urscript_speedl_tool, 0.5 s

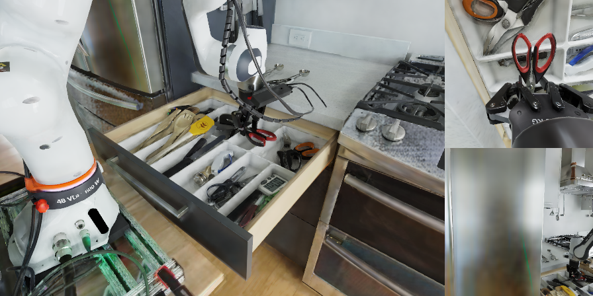R 82 503 812, 1 100 3, -78 2 -62, 51. Camera 409, -1 58 81, 100 2 0

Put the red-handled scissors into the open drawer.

speedl(in_tool([0.001, 0.000, -0.009, 0.00, 0.00, 0.00]), a=5)
rq_move(51)
